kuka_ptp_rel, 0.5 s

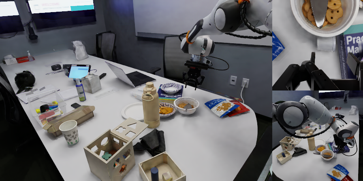R joints -31 57 -8 -73 24 119 16, 593 -376 112, 3 29 -96, 91 38 14, 60. Camera 37 523 613, 71 -56 -43, -65 -75 -10

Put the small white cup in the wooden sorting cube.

PTP_REL {A1 0.17, A2 2.76, A3 1.16, A4 -0.33, A5 -0.10, A6 3.32, A7 0.08}
GRIP(59.5)
